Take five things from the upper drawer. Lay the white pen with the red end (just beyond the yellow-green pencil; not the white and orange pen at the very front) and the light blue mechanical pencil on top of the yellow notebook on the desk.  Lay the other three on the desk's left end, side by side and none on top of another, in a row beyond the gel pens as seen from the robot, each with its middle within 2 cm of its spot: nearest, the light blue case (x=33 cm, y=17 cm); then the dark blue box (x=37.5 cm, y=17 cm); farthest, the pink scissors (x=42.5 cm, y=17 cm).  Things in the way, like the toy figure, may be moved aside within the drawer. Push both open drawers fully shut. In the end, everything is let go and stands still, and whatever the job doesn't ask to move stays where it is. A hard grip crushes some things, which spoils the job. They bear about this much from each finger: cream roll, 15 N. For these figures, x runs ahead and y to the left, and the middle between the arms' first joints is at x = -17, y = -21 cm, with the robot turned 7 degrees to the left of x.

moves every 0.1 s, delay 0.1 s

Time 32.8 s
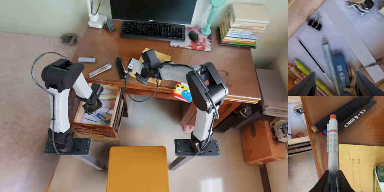C560 R493689395450574545539473588010 L420748369480596519574502567045

R523514512500496498491 L495504504503484502500
R522516513500496498491 L494497504504491503500
R520518513500496498491 L494496504504495503500
R512520507499496498491 L494496503503497504500
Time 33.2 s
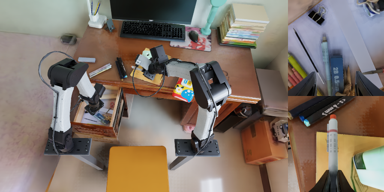C560 R502689402452573549540468586010 L420750370479596517566501575045

R507525504498496498491 L494496502503497504500
R504527501497495499491 L494496502503498504500
R505530501497496499491 L496497502502499503500
R505530499496497499491 L497497500
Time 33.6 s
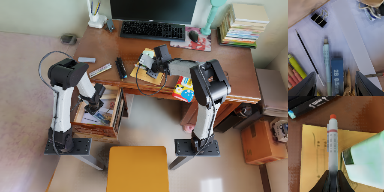C560 R505691406452571551540465585010 L419749370476595518564502577045

R502527494495496498491 L498498500
R501528491494496498491
R500528490495496499491
R500530491495497499491
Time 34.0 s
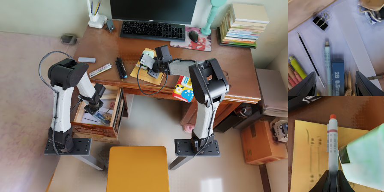C560 R506693407452571552539464585010 L418749370475595518564502577045

R502533489494497499491
R503537486492497498491
R503535485492497498491
R502531485492497498491 L501498501
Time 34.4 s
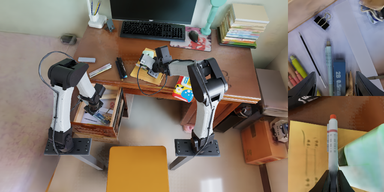C560 R506695408452570553539463584010 L418749370475595518564503577045

R502528485493497498491 L501498501
R502528485493497498491 L501499501
R502528485493497498491
R502528485492497498491
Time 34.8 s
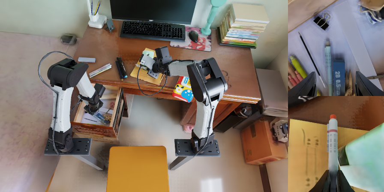C560 R506696408452570552539464585010 L418749370475595518564502577045

R501523487493497499491
R500513492496498500491
R500505495
R500502498
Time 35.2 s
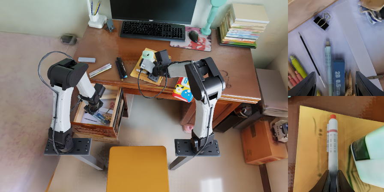C560 R506701405451573547537468587010 L418749370475595518564502577045

hold
hold
hold
R501500500500500499515 L500510503499500498463
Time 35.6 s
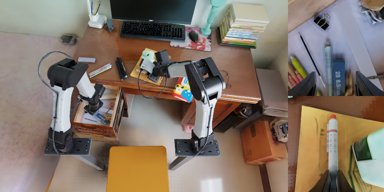C560 R506701405451573547537468587010 L418749370475595518564502577045

R501499500500500499515 L498519505498499497463
R500498501500500500512 L499528505497500497484
R500496501 L496534504496499497500
R500488502 L497532503497499498500
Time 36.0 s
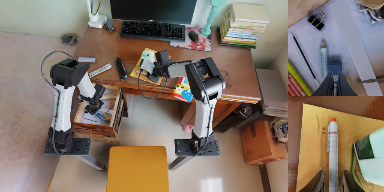C560 R506702404451574546536469588024 L419755371477596517564501577007

R499480502 L497530503497499498500
R498465505 L498528502
R496450508505500502500 L498527501
R495441511507500503500 L498525500
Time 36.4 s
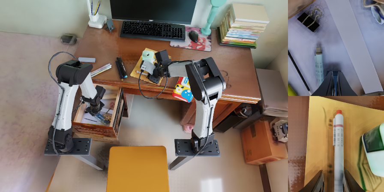C560 R508702401454579540535475590024 L418762372478596516564501577007

R493438515510500504500 L498522499
R493444514510500504500 L497520499
R495457511508500503500 L497515499
R496467510507500503500 L497511499
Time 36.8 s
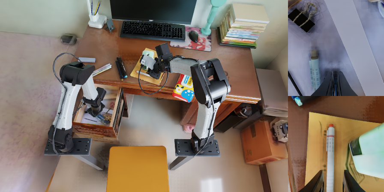C560 R507692402453578542536473589024 L418766372478596516564502577007

R496471509507500503500 L497509499499500499527
R496472509507500503500 L498508499499500499527
R496472509507500503500 L498509498499499499513
R496472509507500503500 L497509497
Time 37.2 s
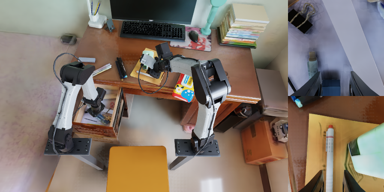C560 R507691402453577543536472589024 L418766373479596516564501577033

R496475508506500502500 L501507495
R497483505504500501500 L505504494
R499494502 L506502497
L507501494
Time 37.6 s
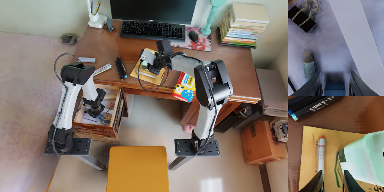C560 R506684405451573547536468587024 L418768372479597515563501577033

R500502499 L508501492
R500502500 L509501491
L508501489
L507501487
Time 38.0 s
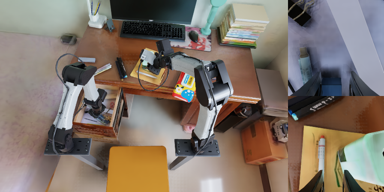C560 R506684405451574547536468588024 L420768371480597516564501577033

L507501487
L504501490
L502501492
L501501492
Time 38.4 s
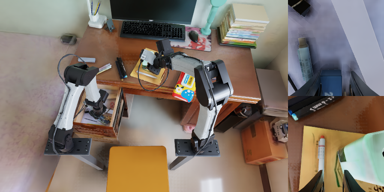C560 R506684405451574547536468588024 L422768370480597516564501577033

L501501492
R500502500 L500501492
R500502500 L500501493
R500502500 L500501494
